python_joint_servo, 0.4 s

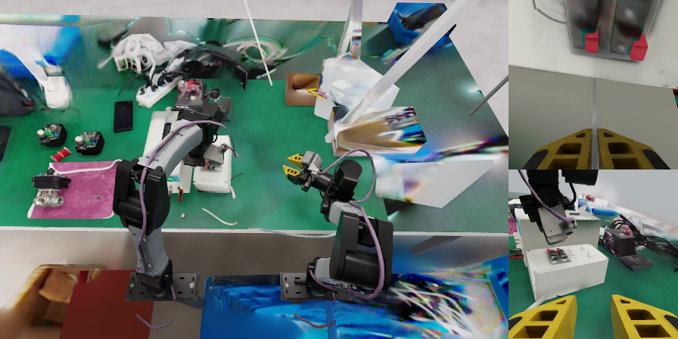R joints -14 82 25 49 -72 -19, 321 -147 191, 53 85 -5, 84 -51 20, 24. L joints -20 110 93 -69 -26 68, 379 171 130, 20 39 -90, -98 -1 -22, 3. Camera -110 -26 895, 51 -2 -86, 0 -100 2
right.servo_j([-0.237, 1.429, 0.434, 0.850, -1.248, -0.339])
right.gripper.move(0.024)
left.servo_j([-0.345, 1.928, 1.619, -1.203, -0.445, 1.189])
left.gripper.move(0.003)

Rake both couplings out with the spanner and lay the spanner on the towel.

left.servo_j([-0.298, 2.143, 1.879, -1.230, -0.444, 1.238])
left.gripper.move(0.000)
